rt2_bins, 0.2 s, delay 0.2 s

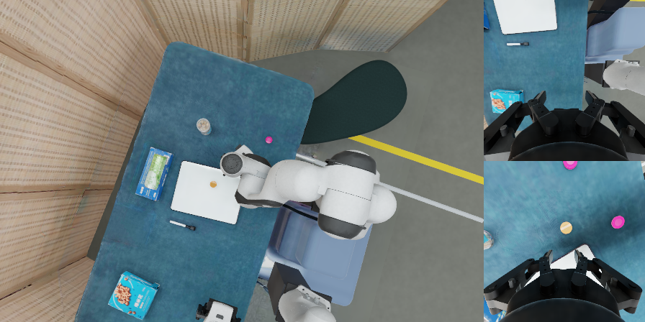R 440 -236 54, 0 0 -100, -89 46 0, 48. L 322 252 300, -3 -1 -100, -100 -1 3, 85. Camera 395 -194 1417, 2 -6 -100, -95 -32 0

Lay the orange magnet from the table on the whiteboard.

0 123 121 125 128 128 128 110 128 128 128 128 128 128 0
